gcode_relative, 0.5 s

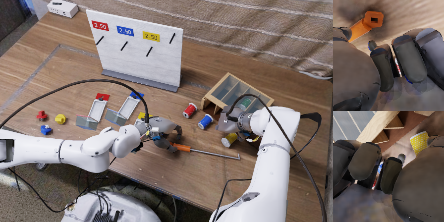R 595 -405 56, 25 -26 -93, -44 -89 14, 47, tips -17 -138 238, -14 -191 237, 4 -138 136, 28 -137 128, 37 -151 114. L 495 -221 34, -8 -36 -93, 99 10 -12, 33, tips -55 147 221, -53 188 222, -24 140 125, -1 144 121, 16 150 113. Camera 84 -330 901, 52 18 -84, 33 -94 0

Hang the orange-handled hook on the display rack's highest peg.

T1 G91 G1 X0.0 Y0.0 Z0.0 A0.0 B0.0 C0.0 S49.5
T2 G91 G1 X-0.6 Y0.1 Z-14.4 A-0.2 B0.2 C0.4 S31.7
